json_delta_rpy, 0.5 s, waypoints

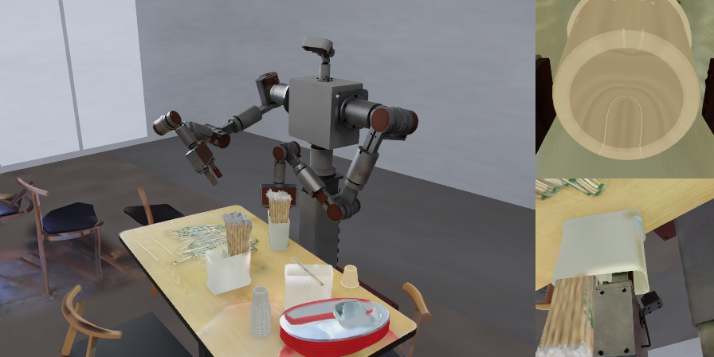R 483 -93 264, -42 35 -84, -64 -77 1, 82. L 289 72 84, 3 1 -100, -87 49 -3, 51. Camera 1325 1547 933, -52 -78 -34, -83 56 0

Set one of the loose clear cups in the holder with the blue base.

{"right": {"position": {"x": 0.1, "y": -0.2, "z": -0.4}}, "left": {"position": {"x": 0.4, "y": -0.2, "z": 14.4}, "rotation": {"roll": 0.3, "pitch": 0.3, "yaw": 0.1}, "grip": 0.57}}
